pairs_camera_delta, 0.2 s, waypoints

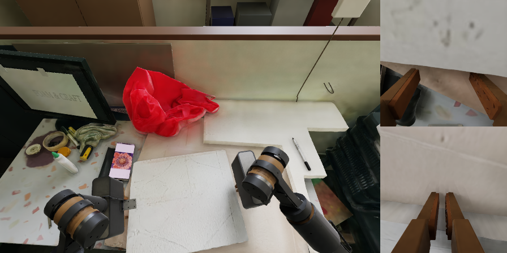R 162 207 606, -4 51 86, 16 85 -50, 6. L -206 258 573, 8 43 90, 18 88 -43, 48. Base. Camera 646, -3 -61 -79

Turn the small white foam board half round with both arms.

R: position x=-3 y=+0 z=+0 grip=-1 | L: position x=+6 y=-1 z=+1 rotation rx=-0.1 ry=+0.4 rz=-0.2 grip=+1 | base forward=+0 left=+0 turn_left=+0.2
